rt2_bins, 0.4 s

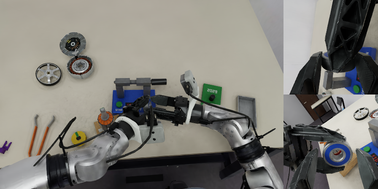R 316 -59 162, 46 89 -4, 76 -42 -49, 55. L 318 -52 159, 61 -70 -37, -52 -1 -85, 42. Camera 60 31 687, 48 -12 -87, -25 -97 0

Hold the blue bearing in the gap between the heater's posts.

0 120 110 128 129 127 127 136 128 128 128 128 128 128 255
